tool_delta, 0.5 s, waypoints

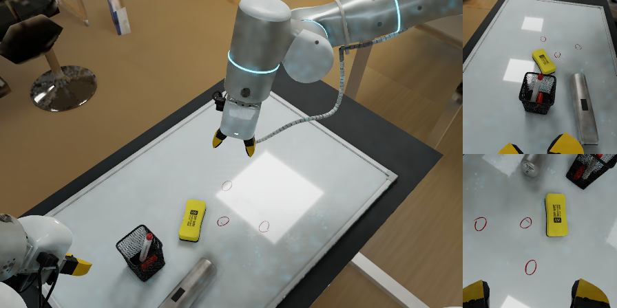R 1 836 647, -17 97 -18, -97 -13 18, 69. L -288 779 335, 33 85 42, 79 0 -62, 24. Camera 1018, 0 79 61, 100 0 0

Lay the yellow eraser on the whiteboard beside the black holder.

R499495499500501500501 L500500500500500500499
